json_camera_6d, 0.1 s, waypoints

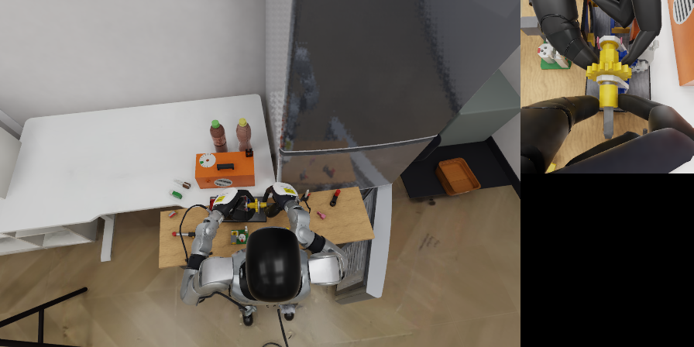R 20 126 1106, -62 41 66, -4 -87 50, 19, tips -19 105 185, -18 138 194, -18 101 111, -38 101 107, -57 105 101. L -28 128 1107, 87 19 46, -2 -91 42, 25, tips 10 101 189, 12 142 194, 12 102 112, 31 108 109, 50 113 101. Camera 1120, -1 -46 -89
{"right": {"position": [0.020, 0.126, 1.106], "rotation": [-0.780, -0.282, -0.559, -0.045, -0.866, 0.498], "gripper": 0.019, "thumb": [-0.019, 0.105, 0.185], "index": [-0.018, 0.138, 0.194], "middle": [-0.018, 0.101, 0.111], "ring": [-0.038, 0.101, 0.107], "little": [-0.057, 0.105, 0.101]}, "left": {"position": [-0.028, 0.128, 1.107], "rotation": [-0.498, 0.370, 0.784, -0.019, -0.909, 0.417], "gripper": 0.025, "thumb": [0.010, 0.101, 0.189], "index": [0.012, 0.142, 0.194], "middle": [0.012, 0.102, 0.112], "ring": [0.031, 0.108, 0.109], "little": [0.050, 0.113, 0.101]}}

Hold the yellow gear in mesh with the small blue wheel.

{"right": {"position": [0.018, 0.128, 1.105], "rotation": [-0.759, -0.312, -0.571, -0.018, -0.867, 0.498], "gripper": 0.000, "thumb": [-0.019, 0.105, 0.185], "index": [-0.018, 0.137, 0.193], "middle": [-0.018, 0.101, 0.111], "ring": [-0.038, 0.101, 0.107], "little": [-0.057, 0.105, 0.101]}, "left": {"position": [-0.028, 0.128, 1.107], "rotation": [-0.495, 0.368, 0.787, -0.011, -0.909, 0.418], "gripper": 0.031, "thumb": [0.010, 0.101, 0.189], "index": [0.012, 0.141, 0.194], "middle": [0.012, 0.102, 0.112], "ring": [0.031, 0.108, 0.109], "little": [0.050, 0.113, 0.101]}}
